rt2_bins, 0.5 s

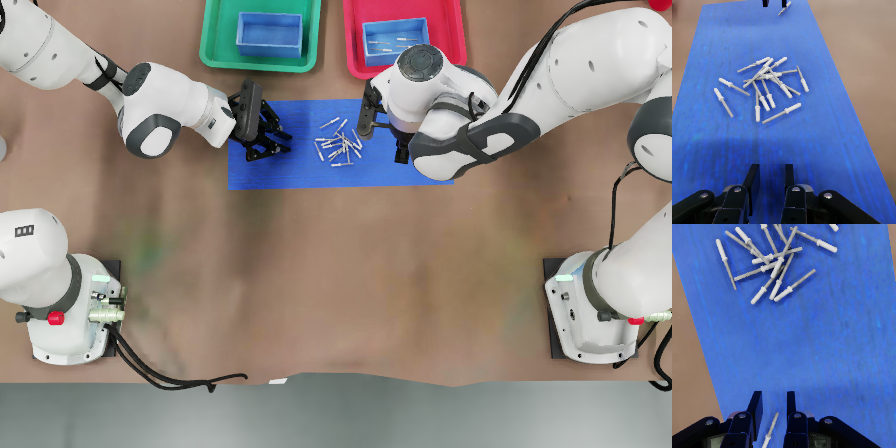R 291 -150 49, -2 -2 -100, 98 -18 -2, 24. L 313 104 17, -7 -69 -72, -99 11 0, 24. Camera -158 -23 1257, 23 1 -97, 0 -100 -1

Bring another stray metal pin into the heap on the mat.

0 116 103 115 129 127 87 185 128 128 128 128 128 128 184
